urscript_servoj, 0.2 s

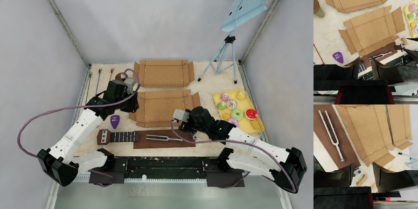R joints 49 52 34 -25 4 -29, 200 -121 133, 52 52 -68, 85 -37 37, 59. L joints -29 63 64 -47 4 -14, 252 150 222, 56 -39 -73, -35 -91 22, 36. Camera -162 0 960, 50 4 -87, 1 -100 -4
servoj([0.8491, 0.8994, 0.6016, -0.4399, 0.0695, -0.5086]) # right
rq_move(86) # right
servoj([-0.5076, 1.1081, 1.1173, -0.8275, 0.0670, -0.2426]) # left
rq_move(153) # left

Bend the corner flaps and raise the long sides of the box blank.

servoj([0.9266, 1.0408, 0.5940, -0.3534, 0.1037, -0.6574]) # right
rq_move(104) # right
servoj([-0.6057, 1.2171, 1.1393, -0.9485, -0.0792, -0.3219]) # left
rq_move(217) # left
